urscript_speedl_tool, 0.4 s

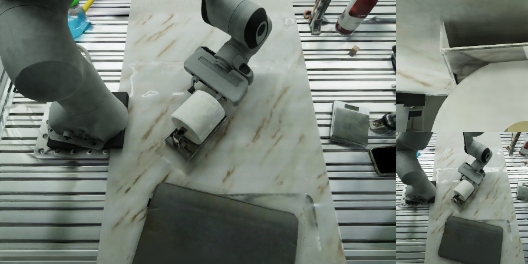R 3 643 376, -64 24 -73, 75 0 -66, 54. Camera 709, -1 92 38, 100 1 0

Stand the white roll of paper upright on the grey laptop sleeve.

speedl(in_tool([0.001, 0.000, -0.001, -0.01, 0.00, -0.01]), a=5)
rq_move(72)
